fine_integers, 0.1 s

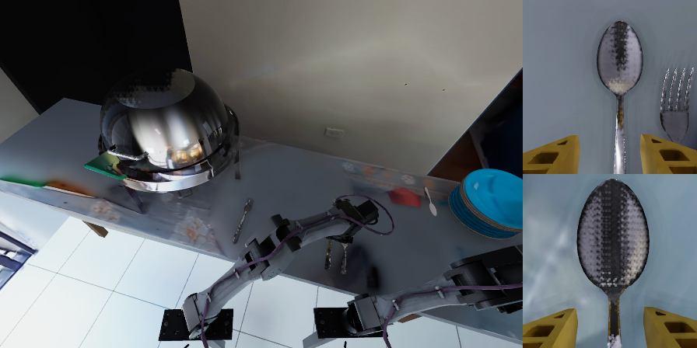R 68 -714 7, 9 -32 -94, -96 -27 1, 38. L 269 -216 53, 33 -8 -94, -28 -96 -2, 36. Camera -115 68 850, 63 -3 -77, -2 -100 3
6846,-71361,704,23215,-17526,3897,3814,26917,-21597,5306,30319,-4300,5381,3550

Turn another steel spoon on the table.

6541,-71313,306,23267,-17588,3863,3746,26917,-21596,5303,30319,-4300,5381,3594
